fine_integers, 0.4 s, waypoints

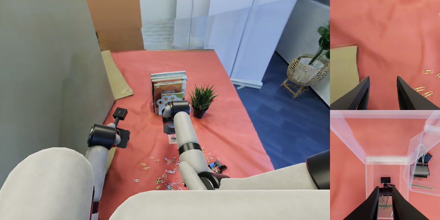R 539 20 68, 34 4 -94, 10 -99 0, 16. L 459 232 124, 53 -15 -84, -26 -96 0, 35. Base. Camera 65 61 693, 70 0 -71, 0 -100 0
53913,1951,6769,-30685,-1546,-5443,1618,45933,23217,12352,29119,-3870,8629,3498,0,0,0

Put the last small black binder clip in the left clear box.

53739,1871,5503,-30713,-1558,-5298,225,45939,23195,12362,29105,-3879,8630,3430,0,0,-5
